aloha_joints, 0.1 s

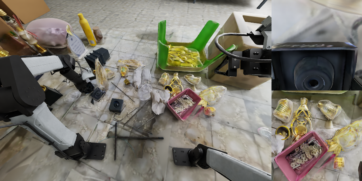R joints -13 77 99 -83 -7 -11, 281 -315 305, 49 0 -87, -1 -100 -1, 98. L joints 19 116 81 -54 6 65, 363 378 19, 6 -8 -100, -72 -70 1, 75. Camera 53 4 541, 50 5 -87, 5 -100 -2
[0.334, 2.022, 1.416, -0.934, 0.097, 1.130, 0.76, -0.231, 1.347, 1.720, -1.444, -0.117, -0.187, 1.00]

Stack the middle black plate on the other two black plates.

[0.337, 1.969, 1.534, -1.108, 0.097, 1.133, 0.70, -0.231, 1.347, 1.720, -1.444, -0.117, -0.187, 1.00]
